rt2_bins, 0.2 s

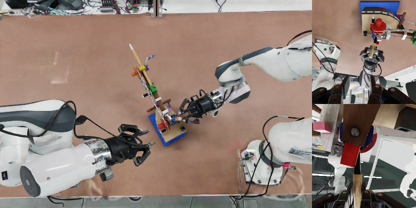R 136 -78 232, -46 89 6, -86 -43 -28, 15. L 23 46 413, 35 -67 -65, 88 47 -1, 37. Camera -85 18 1042, 34 0 -94, -1 -100 -1

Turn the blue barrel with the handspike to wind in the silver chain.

0 120 124 124 142 103 127 255 128 128 128 128 128 128 145
